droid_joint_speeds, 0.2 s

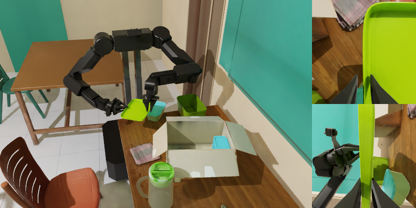R joints 4 42 39 -101 -120 22 19, 312 -110 155, 53 84 6, 5 4 -100, 16. L joints 65 -23 -91 111 66 56 -70, 397 24 175, 25 -15 -96, -54 -84 0, 20. Camera 1658 -246 1105, -80 20 -57, 24 97 0

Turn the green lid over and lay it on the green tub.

[0.00, -0.01, 0.00, 0.00, 0.01, 0.01, 0.00, 1.00, 0.14, -0.07, 0.04, 0.15, 0.04, 0.06, -0.12, 0.78]
